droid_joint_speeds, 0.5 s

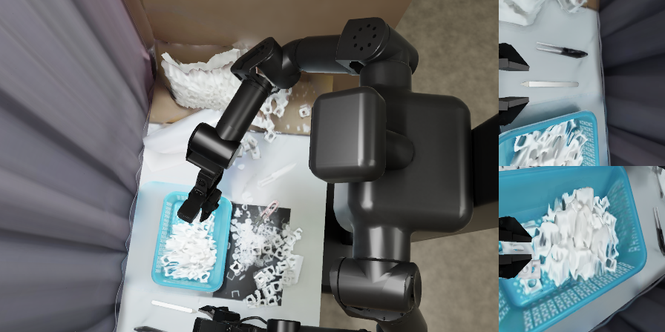R joints -44 -18 73 -90 -44 59 3, 400 79 75, 19 46 -87, 92 -38 0, 15. L joints 31 23 17 -126 21 54 -9, 350 369 106, 68 -7 -73, -10 -99 0, 32. Camera 232 228 1366, 3 -24 -97, -99 -10 0

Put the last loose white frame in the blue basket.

[0.01, 0.05, 0.09, 0.19, 0.08, -0.16, 0.07, 0.75, 0.00, 0.00, 0.00, 0.00, 0.00, 0.00, 0.00, 0.68]
